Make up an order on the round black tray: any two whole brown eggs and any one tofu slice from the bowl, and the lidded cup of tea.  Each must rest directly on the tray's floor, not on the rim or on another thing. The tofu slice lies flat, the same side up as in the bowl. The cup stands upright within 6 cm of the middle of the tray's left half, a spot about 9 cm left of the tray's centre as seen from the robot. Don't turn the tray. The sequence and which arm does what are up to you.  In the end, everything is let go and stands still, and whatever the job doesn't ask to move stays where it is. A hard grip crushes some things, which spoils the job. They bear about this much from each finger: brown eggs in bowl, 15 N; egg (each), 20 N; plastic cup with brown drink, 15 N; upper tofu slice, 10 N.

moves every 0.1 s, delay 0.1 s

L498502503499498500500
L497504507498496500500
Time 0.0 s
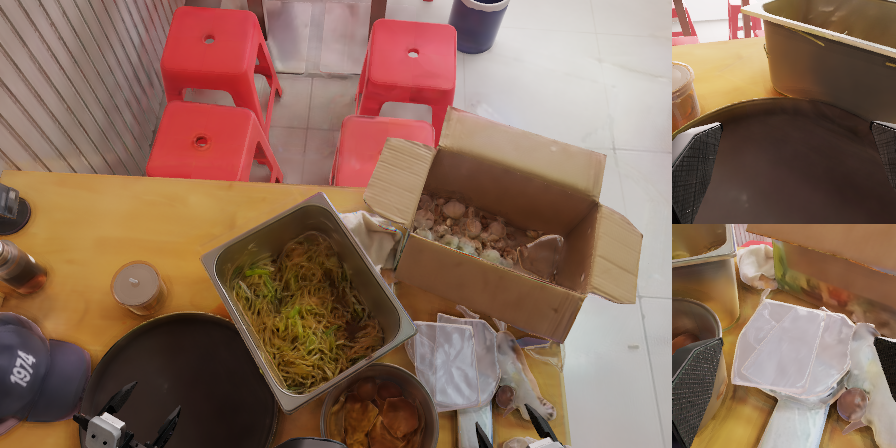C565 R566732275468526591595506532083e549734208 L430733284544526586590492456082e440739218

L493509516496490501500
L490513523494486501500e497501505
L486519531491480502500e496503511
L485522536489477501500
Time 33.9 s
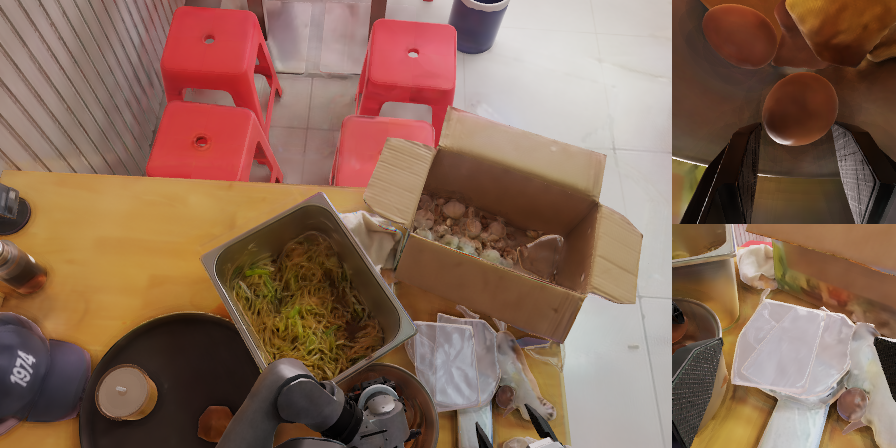C565 R566732275468526591595506532083e549734208 L516751290493589545404506473037e487683277

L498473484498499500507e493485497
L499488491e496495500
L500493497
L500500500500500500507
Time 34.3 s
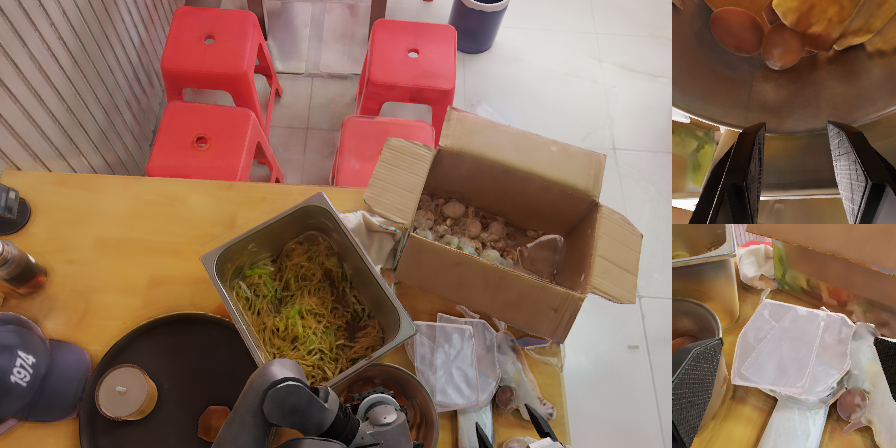C565 R566732275468526591595506532083e549734208 L515743285491590542404503472033e485677276

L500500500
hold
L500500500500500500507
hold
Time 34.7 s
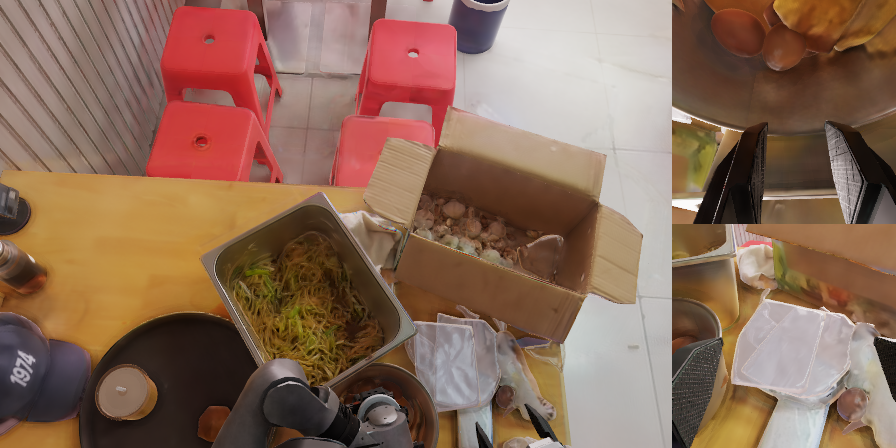C565 R566732275468526591595506532083e549734208 L515743285491590542404503472030e485677276

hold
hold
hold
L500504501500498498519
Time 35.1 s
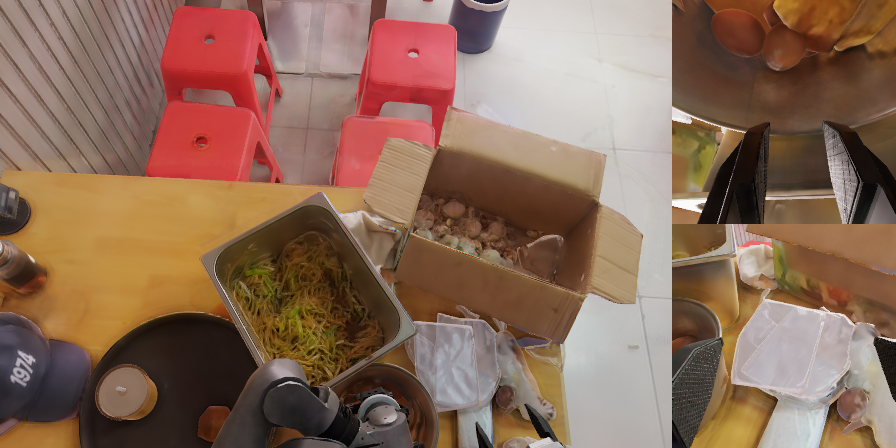C565 R566732275468526591595506532083e549734208 L515743285491590542404503473028e485677276

L501509502500496497519
L502522504500490494511
L502532505501486491500
L502535508501483490500
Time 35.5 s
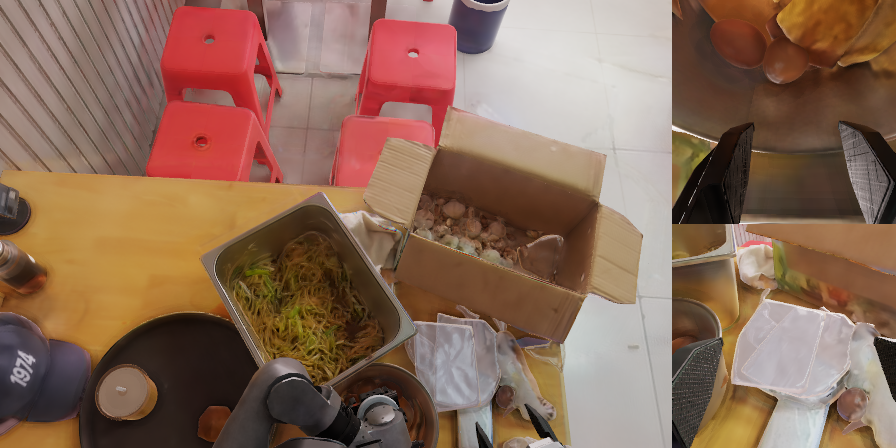C565 R566732275468526591595506532083e549734208 L515748285493591540406507467046e486682277

L500532510502484491500
L500527512502489495500
L498523512502494497500
L499518512502498499500
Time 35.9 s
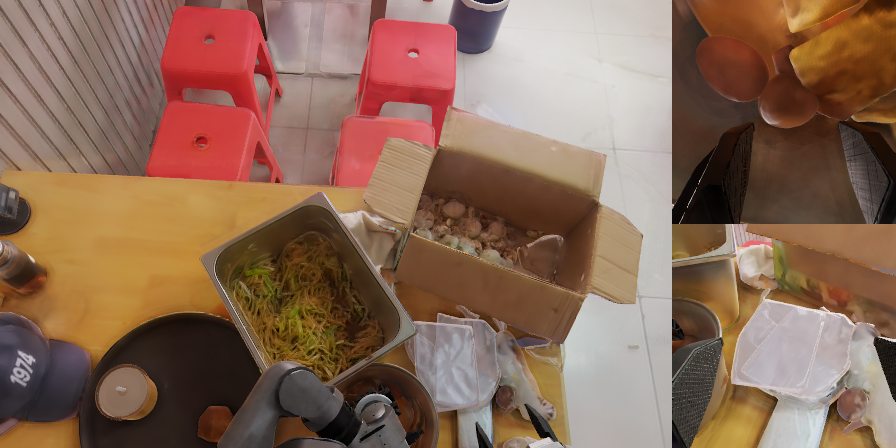C565 R566732275468526591595506532083e549734208 L515760287494592538414515452046e487693280

L500515510
L501510508
L501511506
L500511506
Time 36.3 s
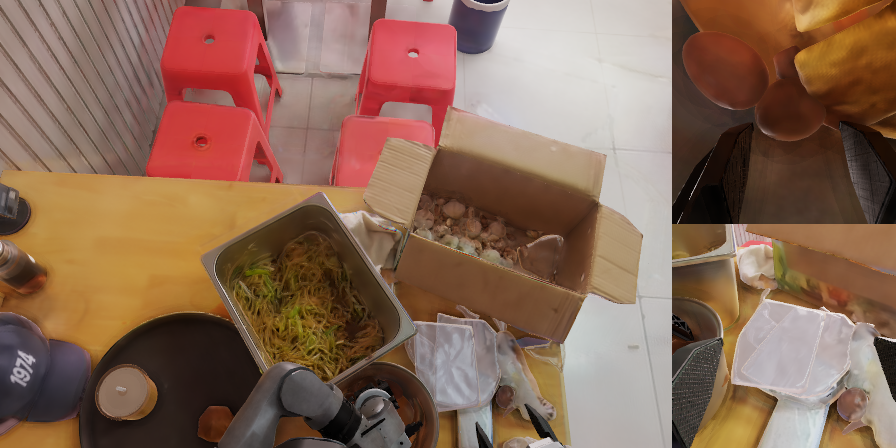C565 R566732275468526591595506532083e549734208 L515763289494592539415515450047e487696280

L500510504
L500500500500500500500
L500500500
L499497498
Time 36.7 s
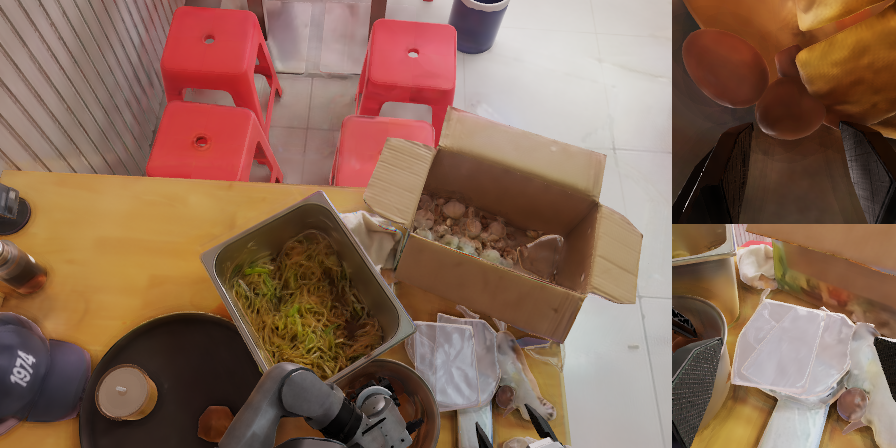C565 R566732275468526591595506532083e549734208 L516763291494591540415516450047e487696280

L499497497
L499497497
L500497498
L500498499
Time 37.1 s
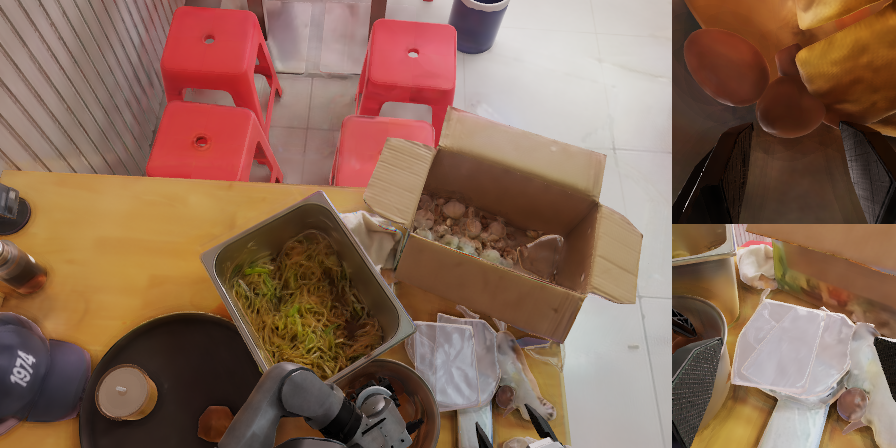C565 R566732275468526591595506532083e549734208 L516762290494591540415517450047e487696280

L499498500
hold
L499497499500504500500
L501495498500508501500
L501496498500514501500
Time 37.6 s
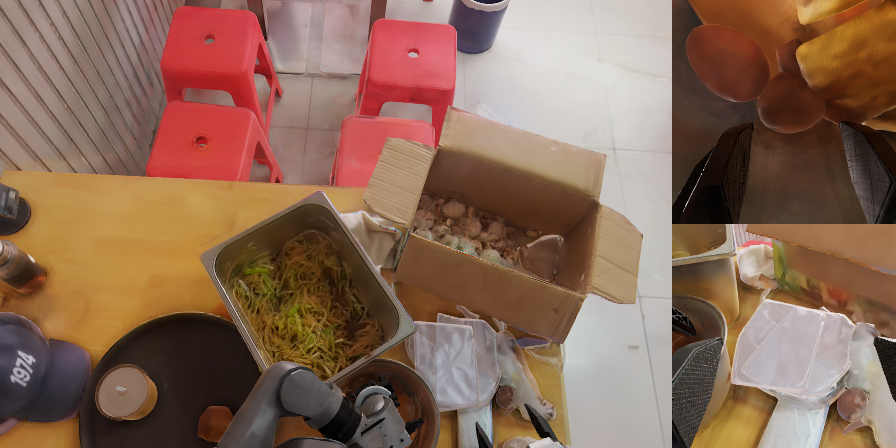C565 R566732275468526591595506532083e549734208 L516762291495591541414517452047e486695280

L500497497499519502500
L500499498500522502500
L501500498500523502500
L501502497500523502500
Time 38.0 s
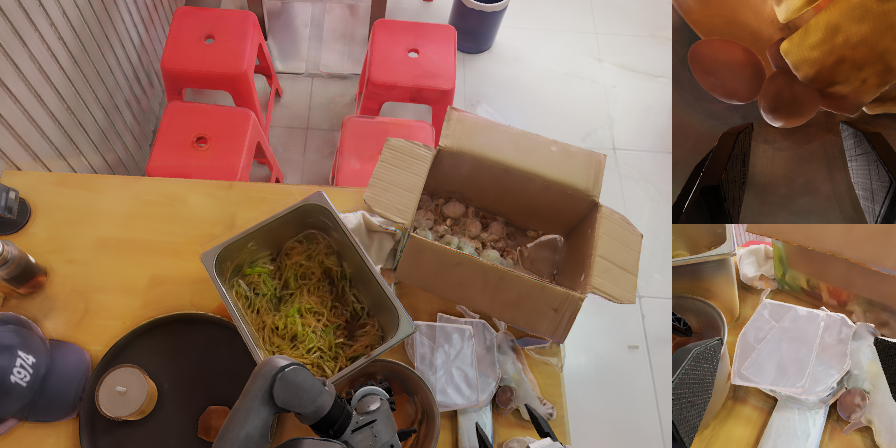C565 R566732275468526591595506532083e549734208 L516760290501592540406515470047e484691281

L501502498500523502500
L501502498500523502495
L501503498500522503495
L500504500500516502500
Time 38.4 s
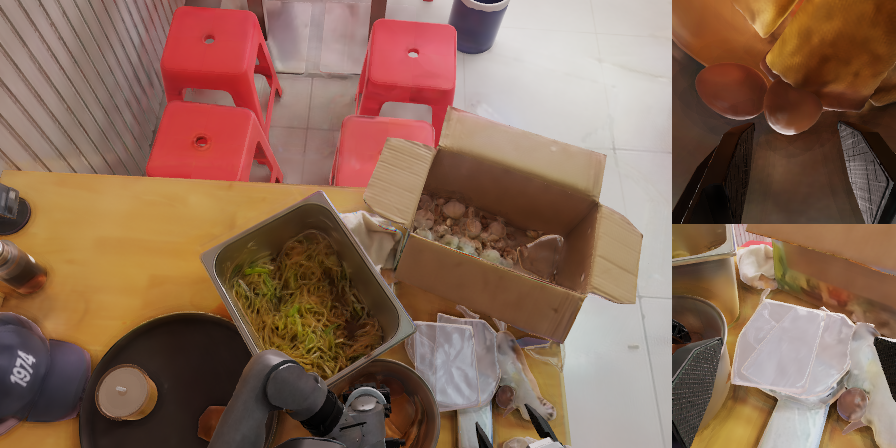C565 R566732275468526591595506532083e549734208 L516761289510592539401513495044e482688282

L500505500500510501500
L500504502501504500500
L500504502
L500504501
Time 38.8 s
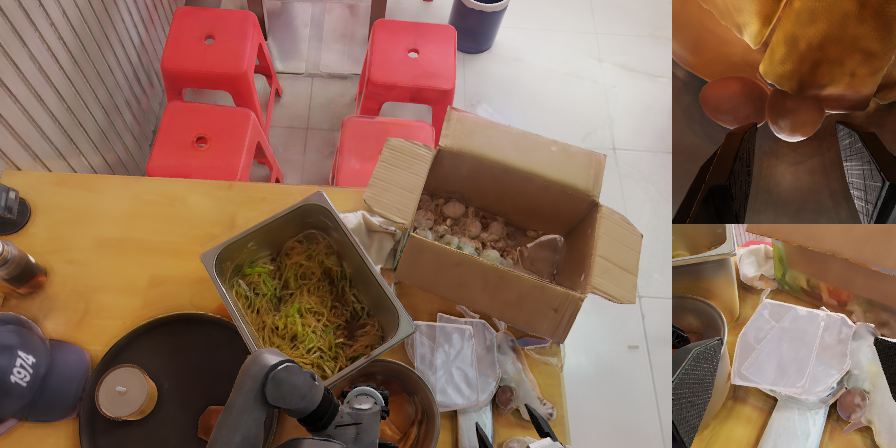C565 R566732275468526591595506532083e549734208 L516762289513592537401512506043e481687282

L500504501
L501503502
L501503503
L501503503
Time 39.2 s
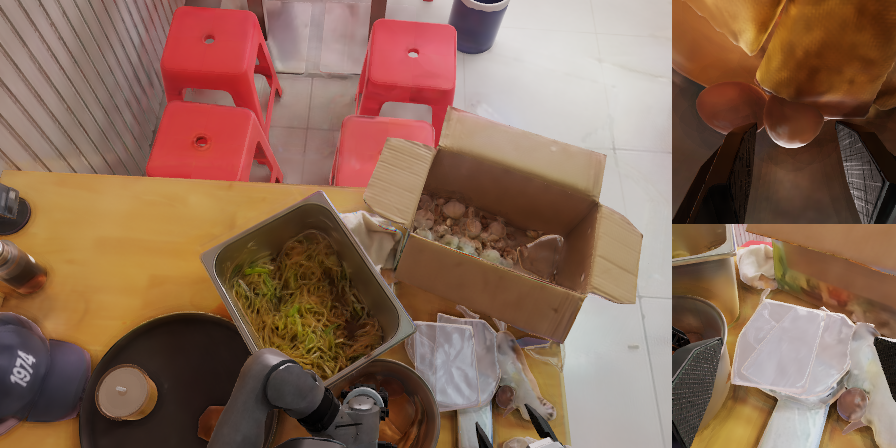C565 R566732275468526591595506532083e549734208 L516763289513592537401512506043e481688282

L500504502
L500503501
L500503501
L500502501
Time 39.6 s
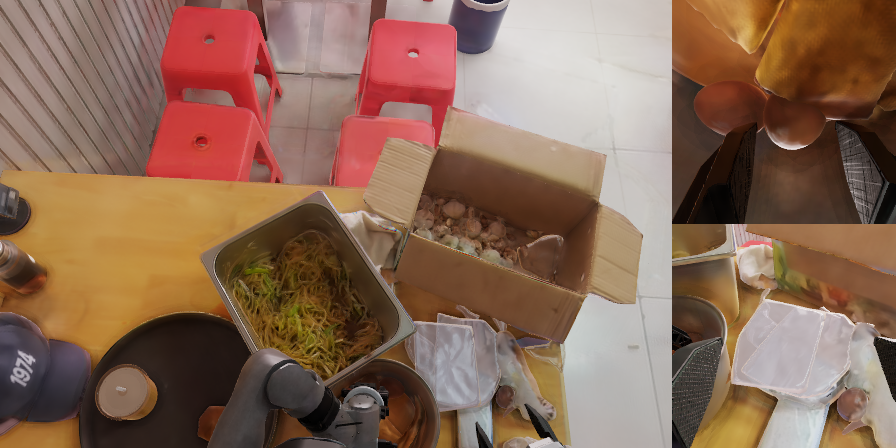C565 R566732275468526591595506532083e549734208 L516764290513592538401512506043e481688282

hold
hold
hold
L500502500
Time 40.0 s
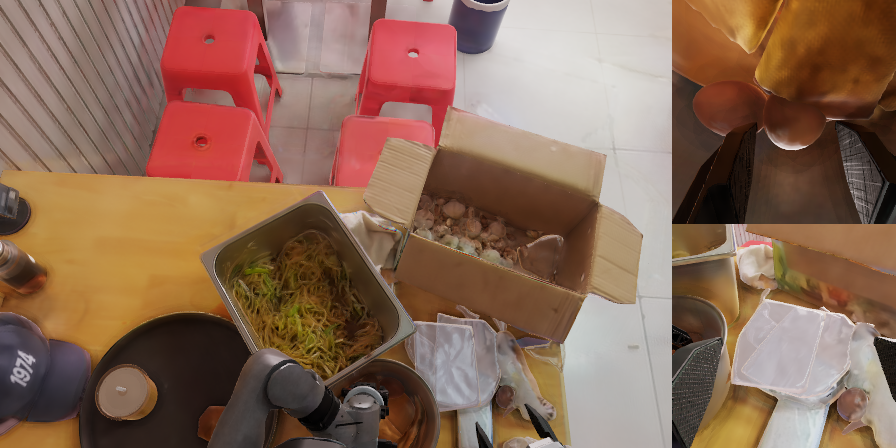C565 R566732275468526591595506532083e549734208 L516764290513592538401512506043e481688282

L501502500
L501502500
L500503500
L500503500
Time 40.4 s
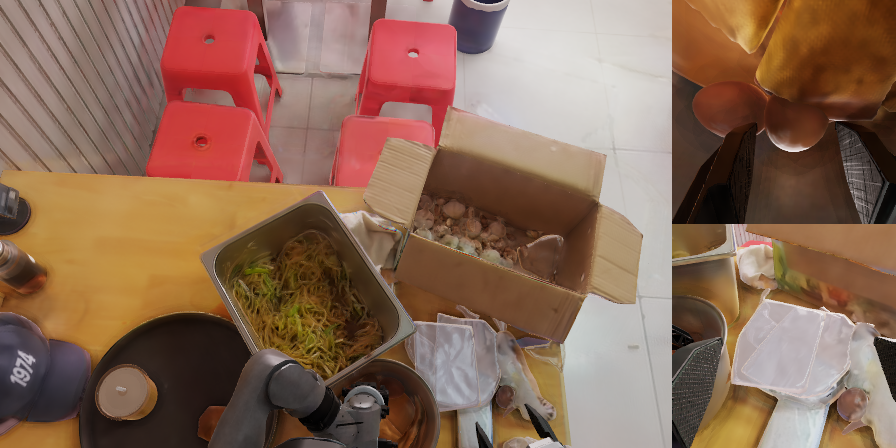C565 R566732275468526591595506532083e549734208 L517764290513591538401512506043e482689282

L500503500
L499503500499501501495
L499503499499501501495
L500502499499500501493
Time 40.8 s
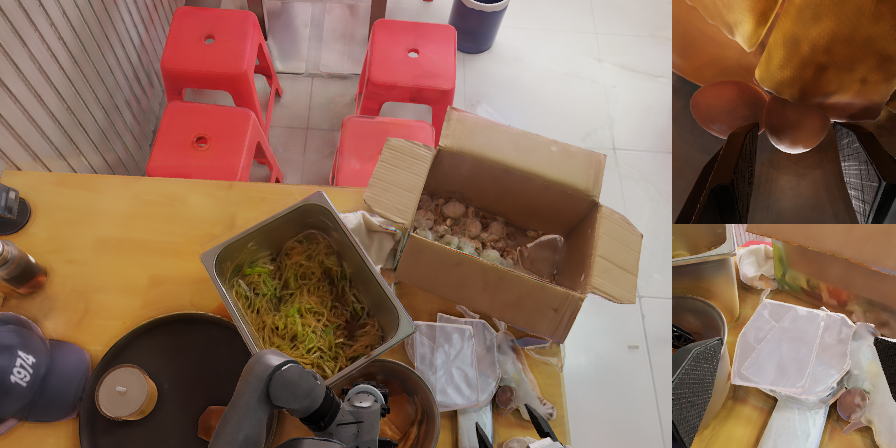C565 R566732275468526591595506532083e549734208 L517765291513591538401512507040e482689282

L499501499499500500493
L499501499499500500493
L499501498499500500493
L499501499500500500495
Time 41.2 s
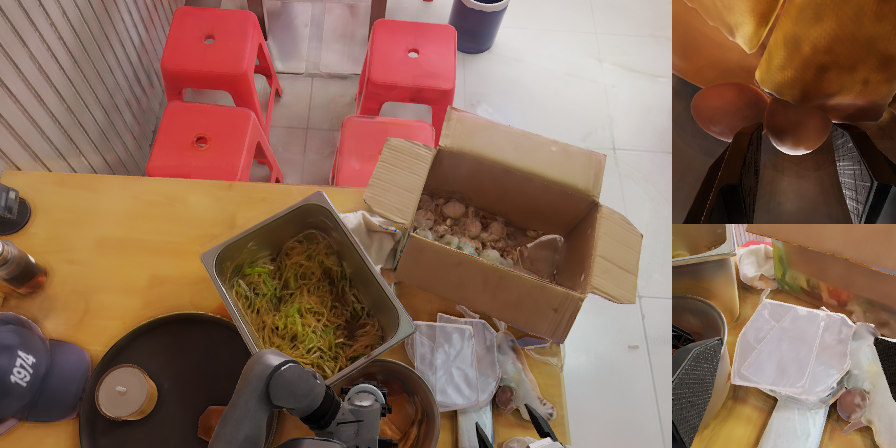C565 R566732275468526591595506532083e549734208 L517765291514592538401512507036e482689282

L499501499500500500506
L500500500
hold
hold
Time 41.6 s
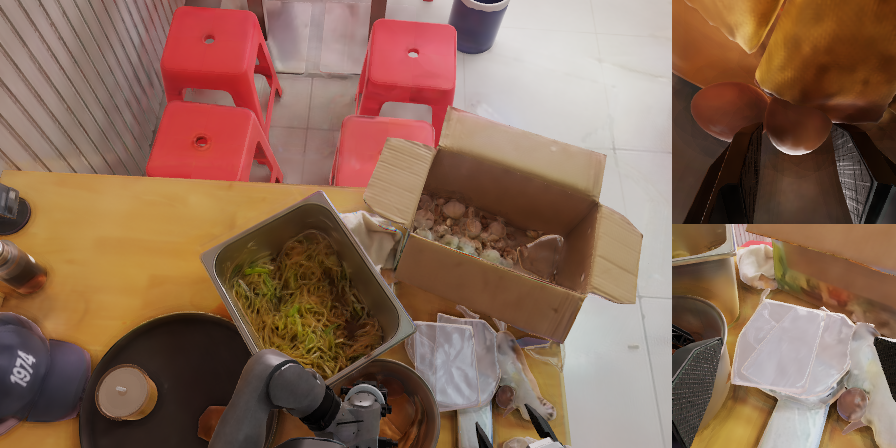C565 R566732275468526591595506532083e549734208 L517765291514592538401512507036e481689282

hold
L500495499
L500490499
L500483497
L501478496
L501469492
L501462488
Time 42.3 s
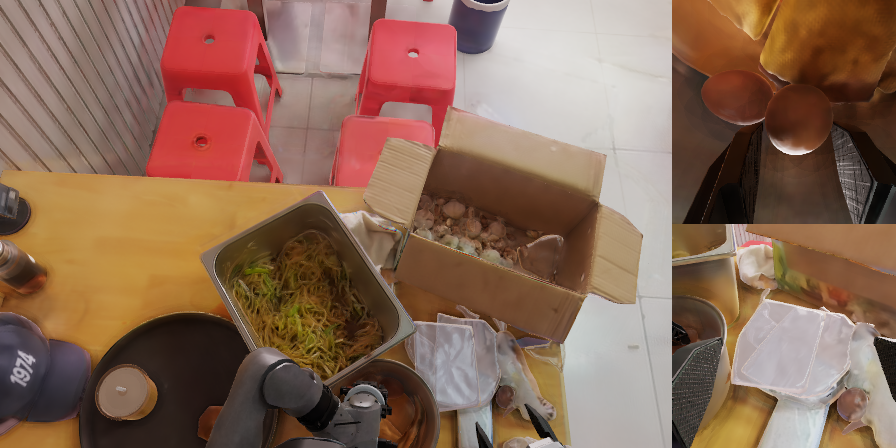C565 R566732275468526591595506532083e549734208 L517760290514592538401511508036e480685282

L501457485
L501457483
L501467487
L502477490
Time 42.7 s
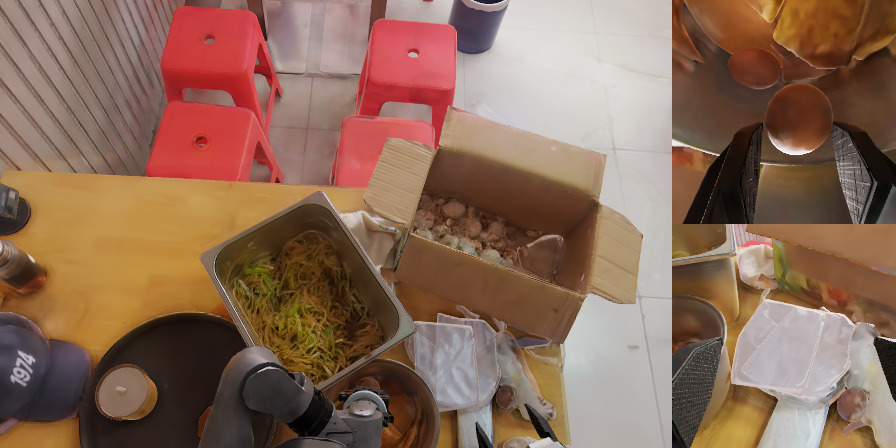C565 R566732275468526591595506532083e549734208 L516746285513591538401511508036e477676279

L502488495
L502492498
L502496500
L502496501e497502502
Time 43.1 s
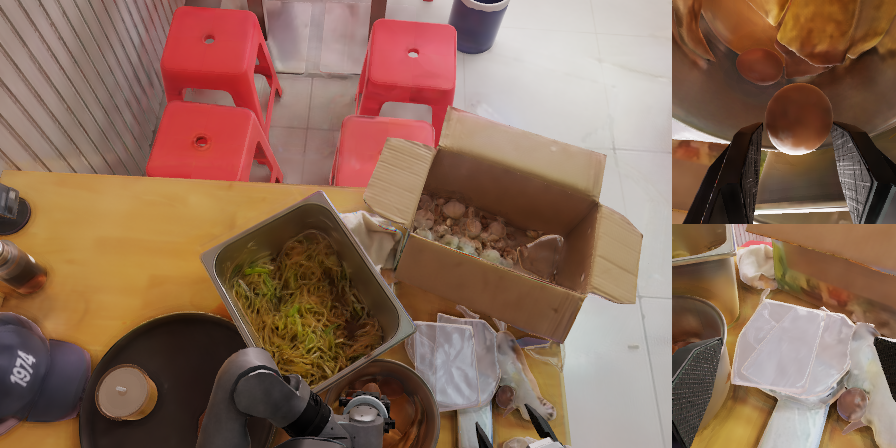C565 R566732275468526591595506532083e549734208 L516743283513592537401511508036e476673278

L502496502
L502496502
L503496503
L502497502
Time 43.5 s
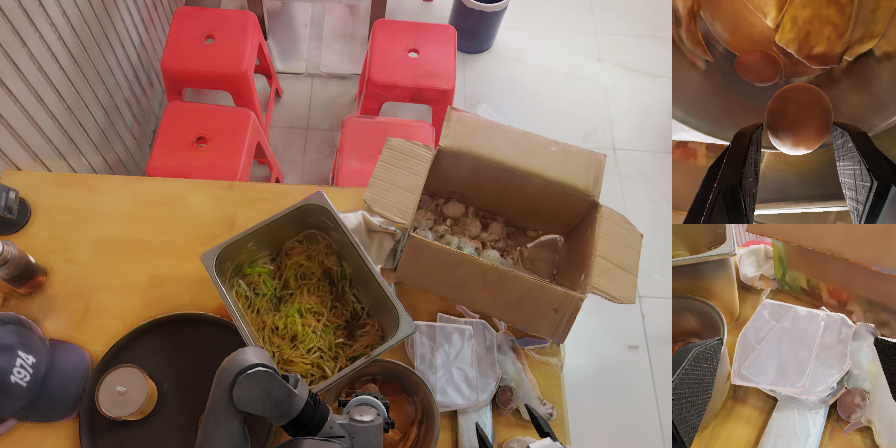C565 R566732275468526591595506532083e549734208 L515743283512592537401511507036e475674279

L502498501
hold
hold
hold
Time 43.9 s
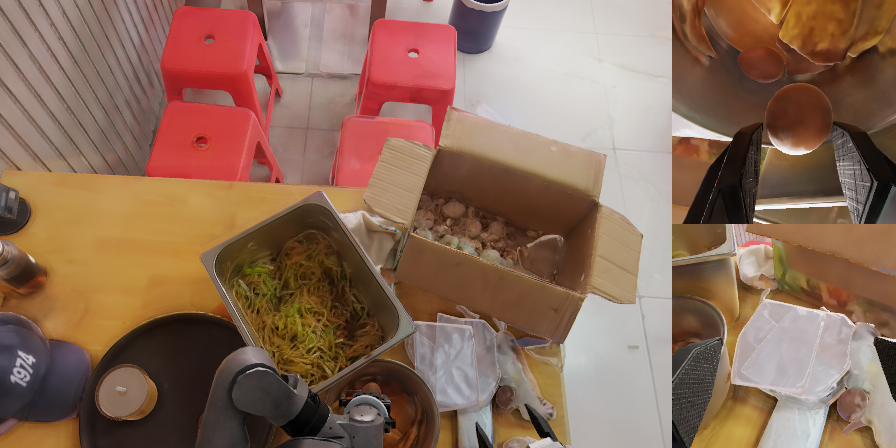C565 R566732275468526591595506532083e549734208 L516742283513592537401511507036e475674279

hold
L499495500498499499500
L499490501496498497500
L497476500491495494500
L496466498486492492500
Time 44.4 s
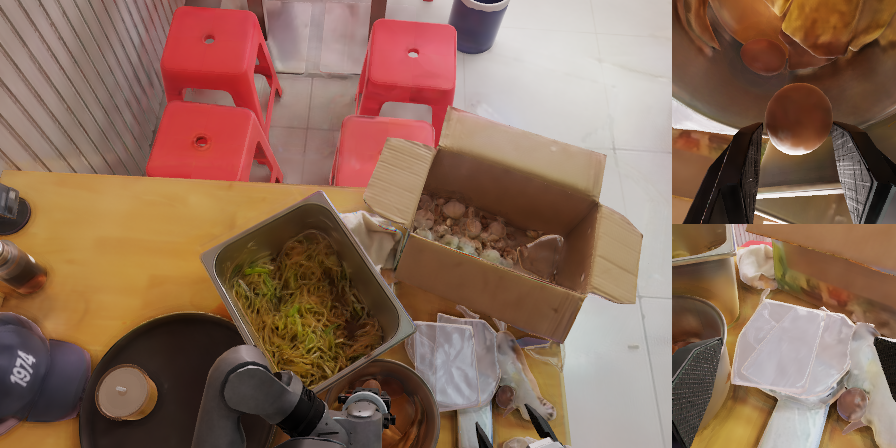C565 R566732275468526591595506532083e549734208 L516739284516592536401515505036e471673279

L485453498481488490500
L477447498479487488500
L454461500486487493500
L439480499494489499500
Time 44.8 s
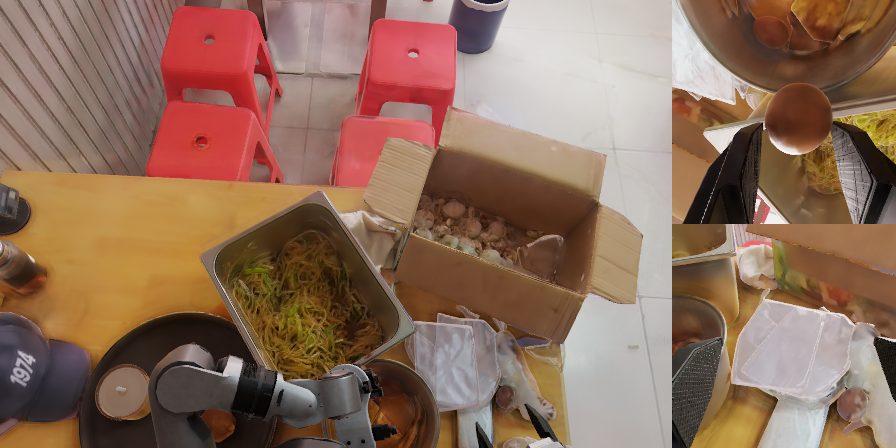C565 R566732275468526591595506532083e549734208 L509723288522595523405526484036e453670277

L427499499500491505500e438517473
L425507500503492508500e443523467
L426512504506494509500
L427513507508496509500
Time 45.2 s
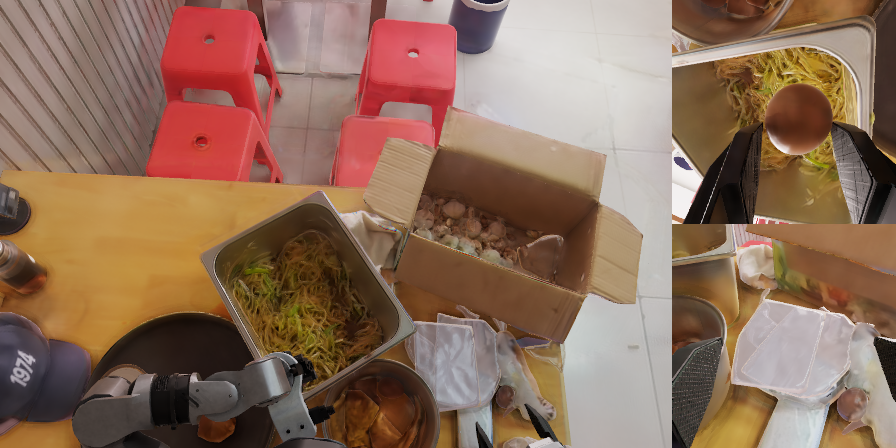C565 R566732275468526591595506532083e549734208 L483720290517595525409525468036e431675268

L429527509505499509500
L433536512505501509500
L443548517504505509500
L449554520504507508500
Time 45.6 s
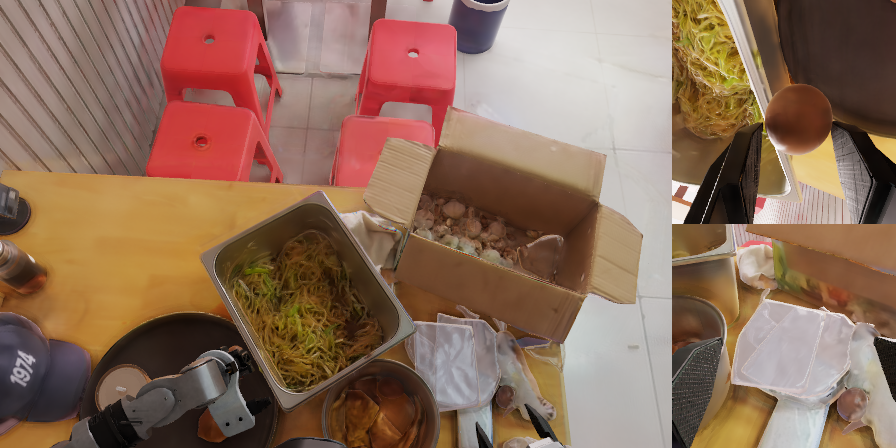C565 R566732275468526591595506532083e549734208 L459729296508593535409521465036e418684253

L457561521503510508500
L459564522503510507500
L468558519502509506500
L474551516502508504500
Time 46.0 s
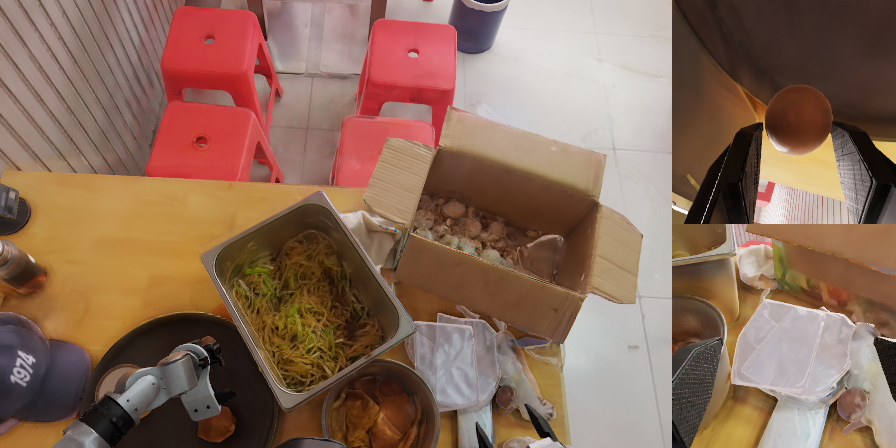C565 R566732275468526591595506532083e549734208 L444749304504592538405515474036e417688252

L485541510502504502500
L492536504
L499522501e500513507
L500513500e499510502
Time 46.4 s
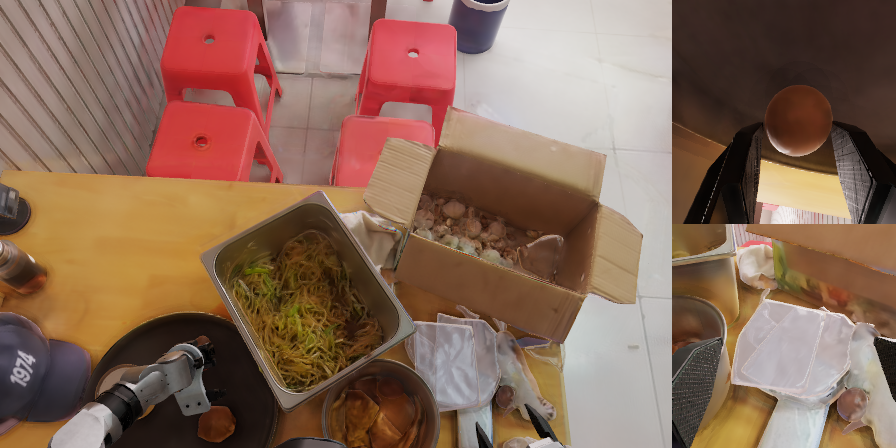C565 R566732275468526591595506532083e549734208 L439764307503592539403512479036e419691258

L503502504501500499524
L504498504501501499524
L504500500499501499515
L503501498
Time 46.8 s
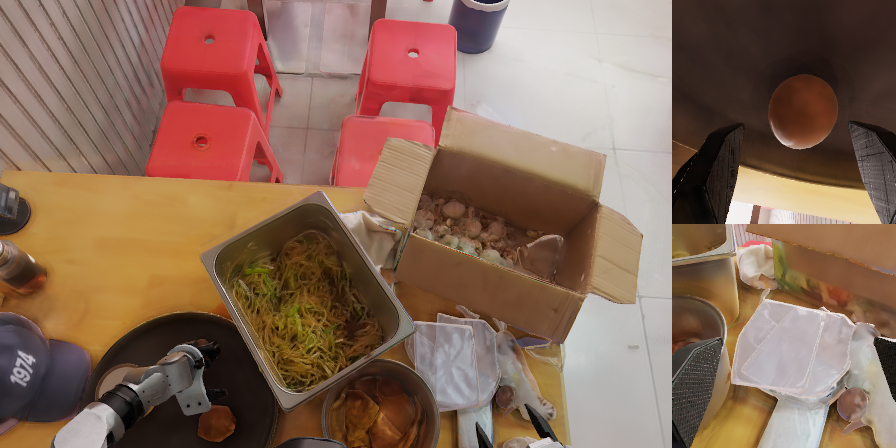C565 R566732275468526591595506532083e549734208 L438766308503591541403512479058e418693259

L503501498
L504501498
L504501498
L503501499
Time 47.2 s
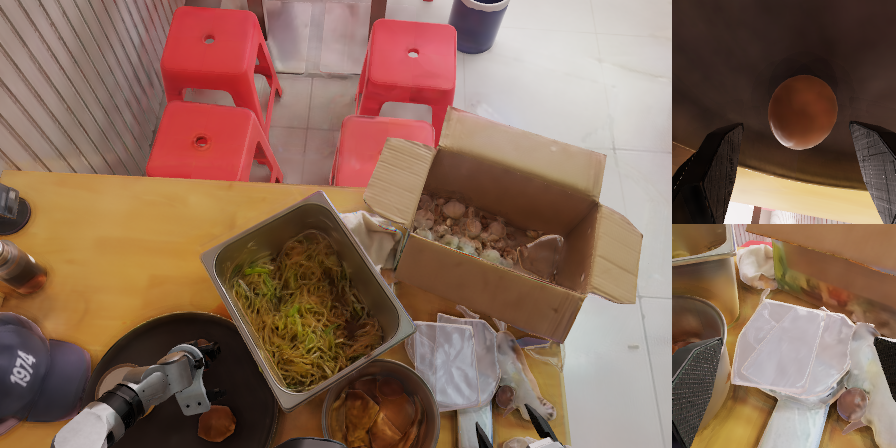C565 R566732275468526591595506532083e549734208 L438766308503592540403512479059e418693259

hold
hold
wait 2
L500493499
L500486499
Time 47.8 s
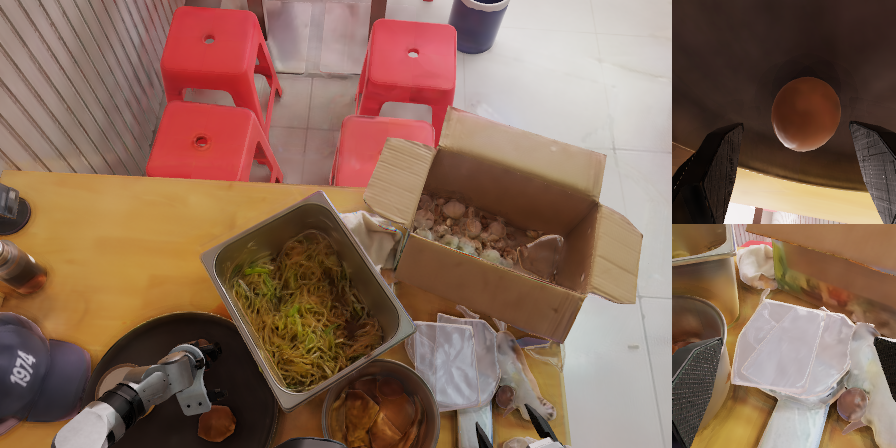C565 R566732275468526591595506532083e549734208 L439766308503592540403512480059e418693259

L505469495499501500500
L512458489498503500500
L526448478495508500500
L537445468492512500500
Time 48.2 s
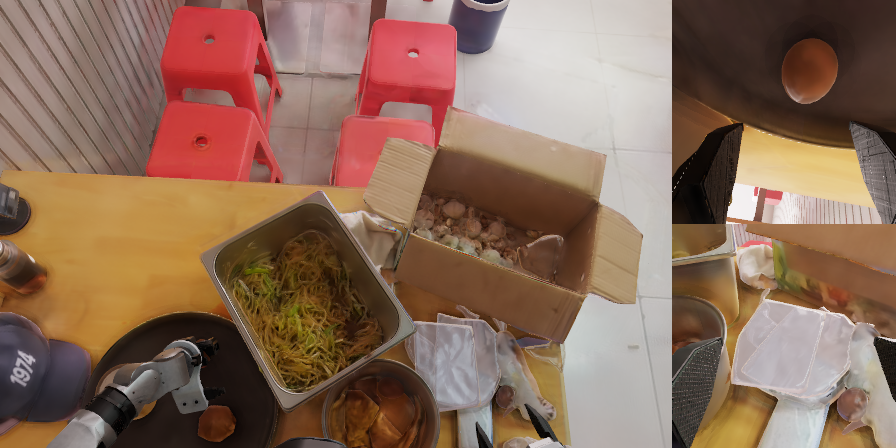C565 R566732275468526591595506532083e549734208 L440754307502591540402511481059e418689255

L544444463490514500500
L546444461489514500500
L553451463489514498500
L560456465488514496500
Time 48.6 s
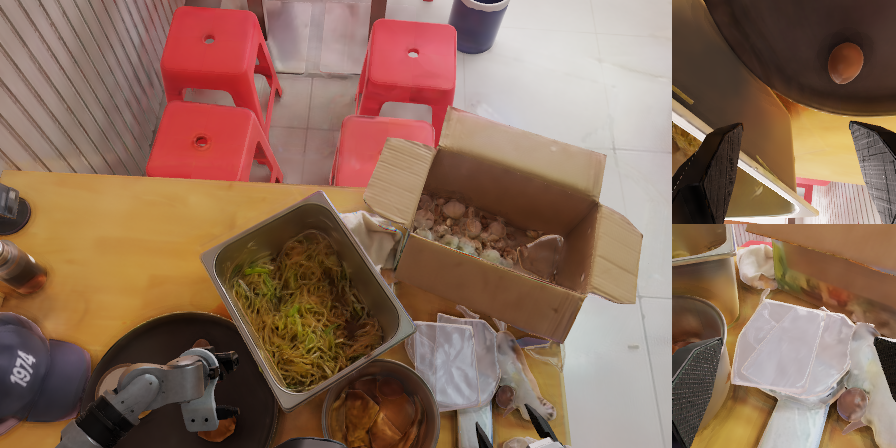C565 R566732275468526591595506532083e549734208 L454733296507594533400509496059e418685253

L568470471488512494500
L572479476487509492500
L576492483487507490500e537493553
L577498488488505489500e544498552
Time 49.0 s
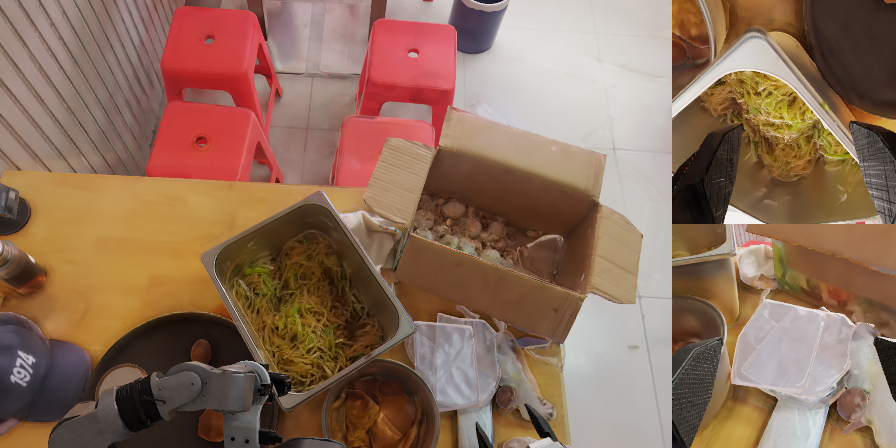C565 R566732275468526591595506532083e549734208 L478723285516597518402514513059e427680266

L579502494490504488500
L578502498493503488500
L571515505499501494500
L564527511506500499500
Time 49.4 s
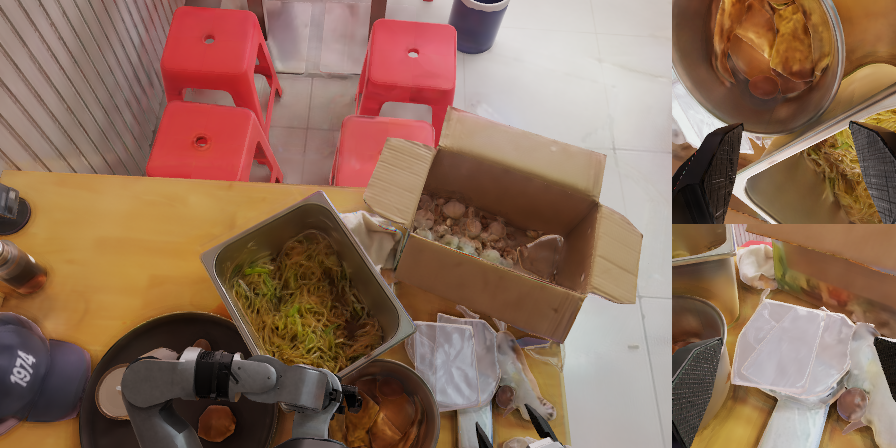C565 R566732275468526591595506532083e549734208 L506725279528596502406527521059e446681281

L547542519516498507500
L533551525522497511500
L520550526524496513500e552520500
L515545526523496512500e546523496
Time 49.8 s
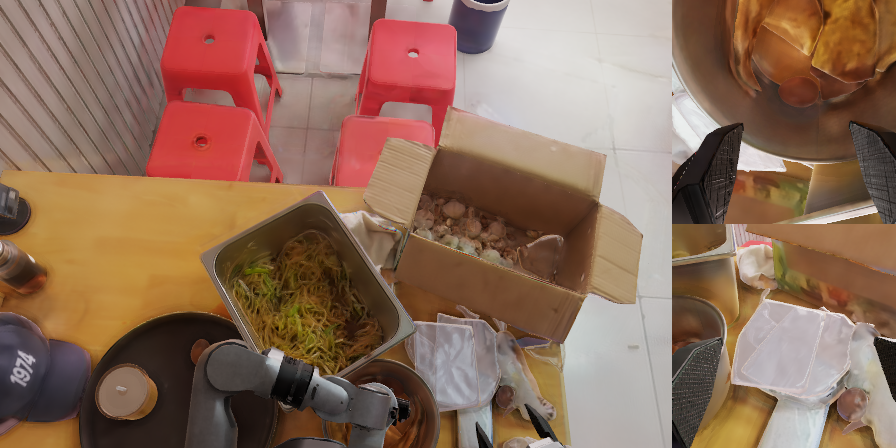C565 R566732275468526591595506532083e549734208 L522741280520597515405515527059e468684285

L509530522518496508500
L506519519514497505500
L501508514508497502500
L500503509504498501500
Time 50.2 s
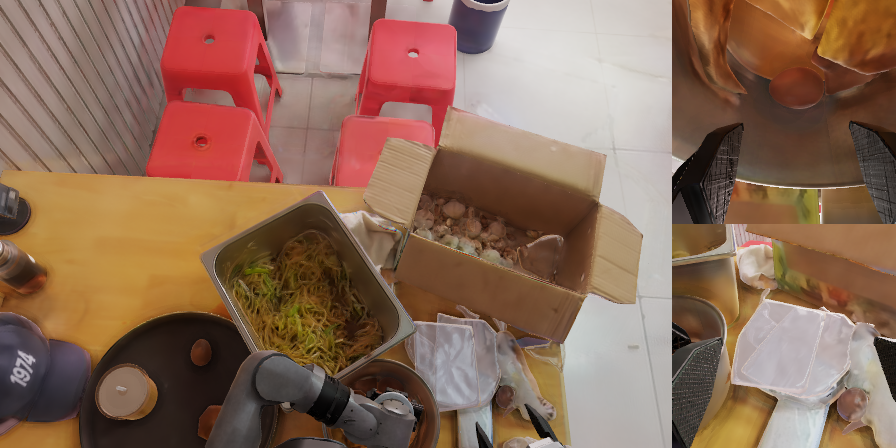C565 R566732275468526591595506532083e549734208 L526752284511594533404501527059e480690283

L500499506
L500499504
L500499503
L500499503
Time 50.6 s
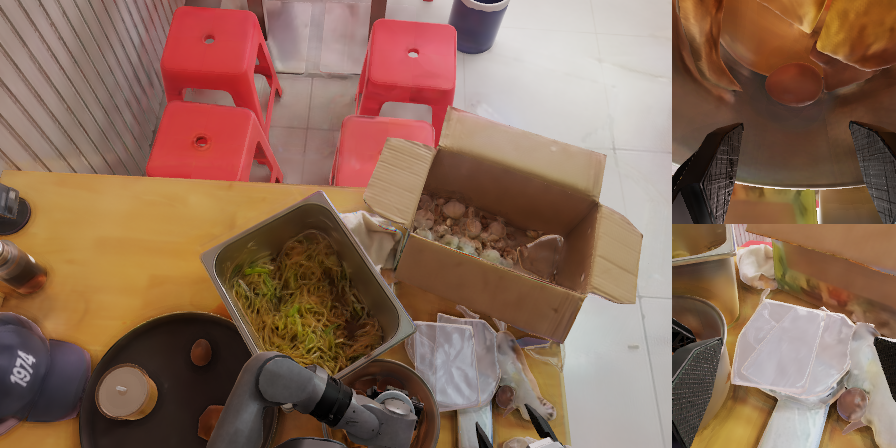C565 R566732275468526591595506532083e549734208 L526752285510593535404500526059e481691283

L500499503
L500500502
L500500502
hold
hold
